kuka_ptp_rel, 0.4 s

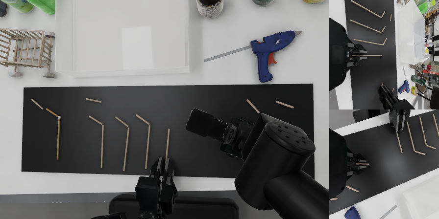R joints -64 -49 97 -93 -43 47 24, 426 -235 18, 8 19 -98, 92 -38 0, 13. L joints -9 12 -64 -95 52 20 65, 348 -70 21, 70 -6 -71, -10 -100 0, 13. Camera 444 -207 862, 5 16 -99, -1 -99 -16

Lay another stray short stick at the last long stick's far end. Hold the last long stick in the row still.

R: PTP_REL {A1 0.05, A2 -0.03, A3 -0.04, A4 -0.06, A5 -0.04, A6 0.02, A7 -0.13}
R: GRIP(0.0)
L: PTP_REL {A1 -2.37, A2 0.98, A3 -3.02, A4 0.43, A5 2.82, A6 -2.49, A7 1.28}
L: GRIP(0.3)
